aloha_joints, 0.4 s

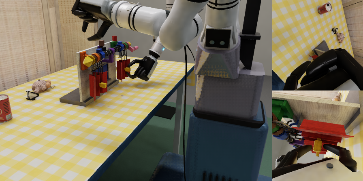R joints 85 -83 -35 -94 -62 40 172, 403 -98 88, 67 73 11, 16 0 -99, 23, tips -7 76 133, -5 123 139, -14 89 85, -32 88 81, -51 93 79. L joints 1 -53 -18 -121 101 75 44, 346 302 301, 57 -16 -81, 71 -41 58, 26, tips 13 71 133, 16 121 140, 20 86 84, 37 87 77, 55 94 72. Camera -49 878 391, 36 -86 -35, -92 -39 0
[0.012, -0.925, -0.319, -2.117, 1.757, 1.301, 0.776, 0.25, 0.013, 0.071, 0.133, 0.016, 0.121, 0.140, 0.020, 0.086, 0.084, 0.037, 0.087, 0.077, 0.055, 0.094, 0.072, 1.486, -1.452, -0.603, -1.648, -1.077, 0.696, 3.007, 0.23, -0.007, 0.076, 0.133, -0.005, 0.123, 0.139, -0.014, 0.089, 0.085, -0.032, 0.088, 0.081, -0.051, 0.093, 0.079]

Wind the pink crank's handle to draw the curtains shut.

[0.012, -0.925, -0.319, -2.117, 1.757, 1.301, 0.776, 0.30, 0.013, 0.072, 0.133, 0.016, 0.120, 0.140, 0.020, 0.086, 0.084, 0.037, 0.087, 0.077, 0.056, 0.094, 0.073, 1.447, -1.443, -0.627, -1.678, -1.082, 0.740, 2.963, 0.30, -0.007, 0.077, 0.133, -0.005, 0.123, 0.139, -0.014, 0.089, 0.085, -0.032, 0.088, 0.081, -0.051, 0.093, 0.079]
